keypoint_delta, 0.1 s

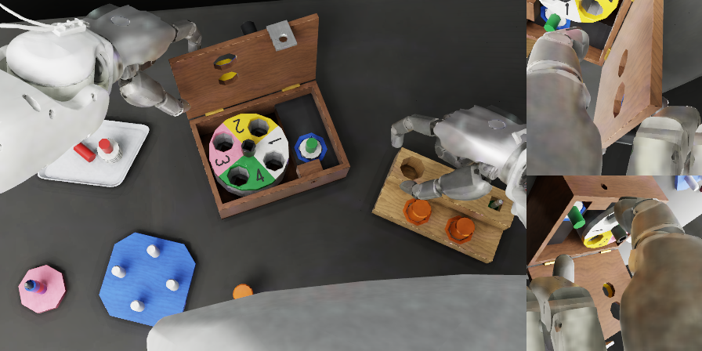R 189 765 231, -49 87 -6, 11 0 -99, 48, tips -52 -69 199, -49 -125 198, -22 -77 97, -3 -81 92, 17 -86 82. L -107 715 331, 25 97 -3, 11 0 99, 66, tips -52 65 199, -51 142 198, -17 81 98, 1 83 91, 21 85 83. Camera 899, 0 96 27, 100 0 0

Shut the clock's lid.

R500500500500500505500500496t500500500i500500500r500500500 L502499494501499505499500496t500500500i500500500m500500500
